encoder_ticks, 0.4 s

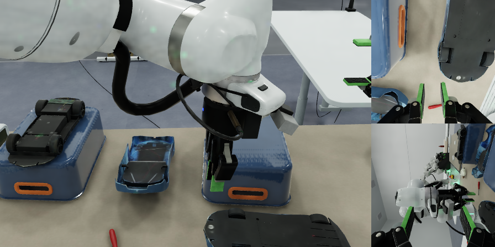R joints -33 18 16 -108 76 77 -34, 569 -315 304, 2 100 0, -1 0 -100, 76. L joints -62 21 18 -94 -4 109 44, 440 -42 131, -3 8 -100, -100 -9 2, 30. Camera -85 34 571, 86 -3 -52, -4 -100 0
1671,2249,2227,815,2917,2927,1664,76,1347,2282,2258,975,2000,3291,2552,30

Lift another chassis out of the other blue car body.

1671,2249,2227,815,2917,2927,1664,76,1338,2301,2241,997,2009,3286,2574,30
